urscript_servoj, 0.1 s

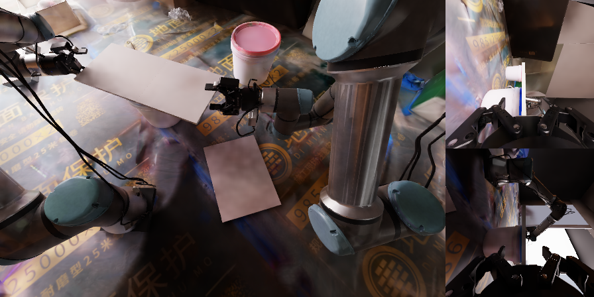R joints 105 -49 130 -251 -23 81, 339 103 196, 12 99 -7, 1 6 100, 88. L joints 120 -51 82 -39 -158 263, 509 542 196, 14 -99 -5, 1 -5 100, 87. Camera -64 32 651, 43 3 -90, 2 -100 -2
servoj([1.8381, -0.8551, 2.2712, -4.3807, -0.3944, 1.4134]) # right
rq_move(0) # right
servoj([2.0860, -0.8868, 1.4364, -0.6863, -2.7640, 4.5871]) # left
rq_move(1) # left

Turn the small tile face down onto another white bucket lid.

servoj([1.8483, -0.8529, 2.2615, -4.3762, -0.4047, 1.4186]) # right
rq_move(1) # right
servoj([2.0789, -0.8957, 1.4492, -0.6934, -2.7711, 4.5825]) # left
